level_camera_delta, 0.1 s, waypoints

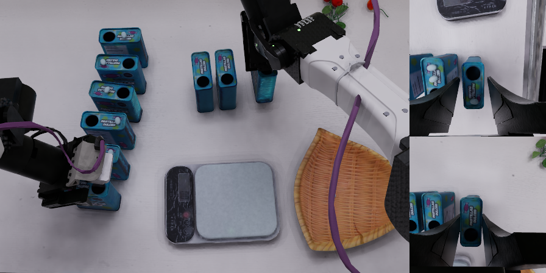R 78 737 471, -7 77 63, 99 -1 12, 35. L -227 760 233, 63 77 -6, -9 -1 -100, 53. Camera 855, -4 92 39, 100 4 0

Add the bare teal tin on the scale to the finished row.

R496501503502500501490 L500500499501500500499
